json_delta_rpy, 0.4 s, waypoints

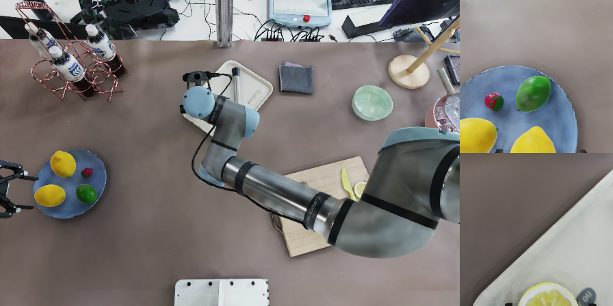R 677 67 18, 46 5 -89, 12 -99 1, 75. L 353 518 116, 3 -47 -88, -100 -7 0, 75. Camera 212 -14 816, 35 -2 -94, -1 -100 1

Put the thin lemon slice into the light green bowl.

{"right": {"position": {"x": -45.9, "y": -61.2, "z": 133.8}, "rotation": {"roll": 8.4, "pitch": 5.9, "yaw": -20.3}}, "left": {"position": {"x": 0.0, "y": -0.1, "z": 0.0}}}
